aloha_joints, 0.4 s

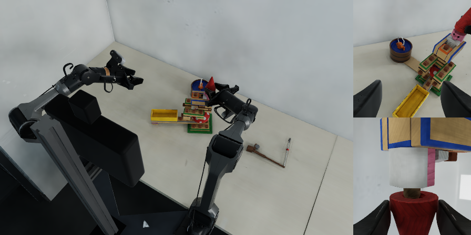R joints 3 109 -79 90 60 67, 453 -80 268, 40 89 -22, -91 41 0, 46. L joints -16 55 -57 -13 39 10, 280 181 348, 78 -37 -51, -39 -92 8, 58. Camera -346 -411 1176, 51 33 -79, 53 -85 -1
[-0.272, 0.952, -0.992, -0.234, 0.675, 0.170, 0.59, 0.061, 1.902, -1.374, 1.573, 1.052, 1.177, 0.46]

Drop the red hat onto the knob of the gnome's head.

[-0.272, 0.952, -0.992, -0.234, 0.675, 0.170, 0.59, 0.055, 1.902, -1.370, 1.576, 1.047, 1.174, 0.00]
